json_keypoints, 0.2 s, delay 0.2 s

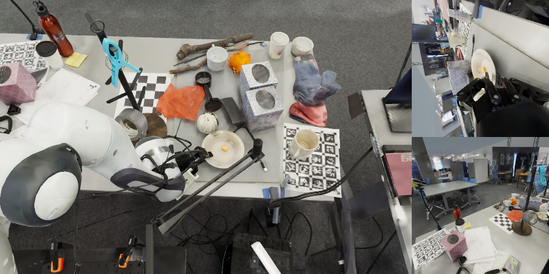R 506 -371 48, 39 -74 -55, -26 49 -83, 23. Camera 109 -359 997, 45 -1 -89, -2 -100 0
{"arm": {"points": [458.7, -282.4, 114.0, 511.2, -381.4, 65.8, 500.1, -360.1, 29.6]}}

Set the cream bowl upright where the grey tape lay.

{"arm": {"points": [463.6, -290.8, 101.4, 516.2, -389.5, 52.6, 504.9, -367.7, 16.2]}}
